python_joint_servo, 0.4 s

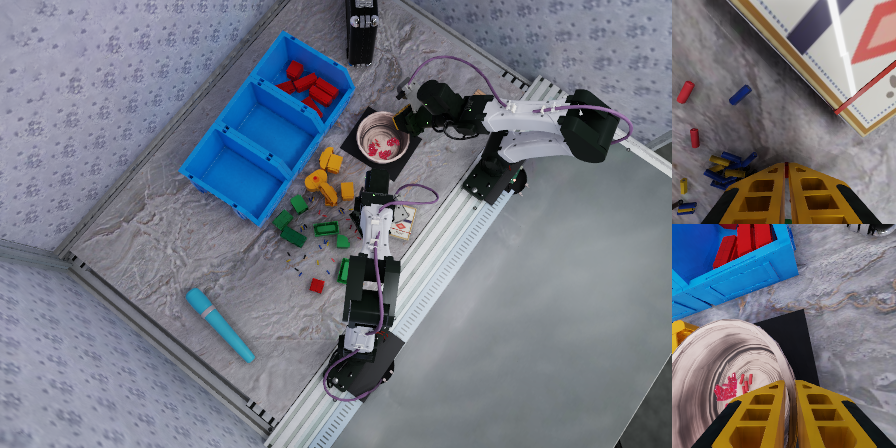R joints 12 60 20 -5 -2 24, 274 -237 65, 67 19 -72, -6 -95 -30, 6. L joints -60 106 63 -48 -1 54, 160 40 12, -1 3 -100, -92 40 2, 2. Camera 87 285 1290, 11 -16 -98, -79 -61 1
right.servo_j([0.213, 1.043, 0.340, -0.082, -0.040, 0.415])
right.gripper.move(0.006)
left.servo_j([-1.054, 1.857, 1.106, -0.841, -0.016, 0.946])
left.gripper.move(0.002)

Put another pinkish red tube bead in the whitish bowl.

right.gripper.move(0.002)
left.servo_j([-1.054, 1.675, 1.077, -0.831, -0.012, 0.947])
left.gripper.move(0.000)
